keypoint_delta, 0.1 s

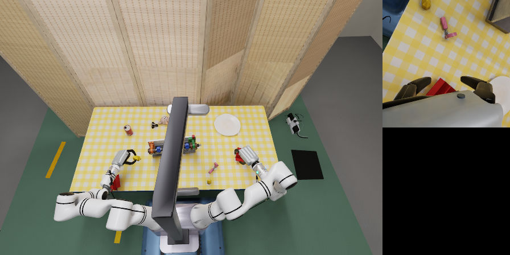R 299 1173 517, -33 93 17, -45 -32 84, 48, tips -7 66 135, -6 134 142, -14 89 85, -32 88 81, -51 93 79. L -346 1212 528, 78 60 17, -6 -19 98, 25, tips 13 72 133, 16 120 140, 20 86 84, 37 87 77, 56 94 73. Camera 1365, 1 85 53, 100 -1 0

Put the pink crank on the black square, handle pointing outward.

R500500500502501496498499504t500501500i500499500m500500500 L497508504521477473519467521t500500500i500500500m500500500
